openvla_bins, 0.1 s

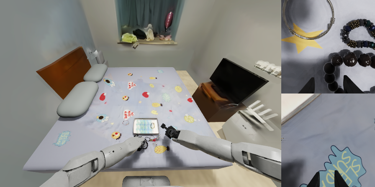R 286 388 894, 0 23 97, 63 -75 18, 17. L 2 541 872, 2 65 76, 85 -41 33, 33. Base. Camera 1022, 0 -71 -70

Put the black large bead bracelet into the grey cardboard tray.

128 128 128 128 128 128 51 128 129 130 128 127 127 99 128 128 128
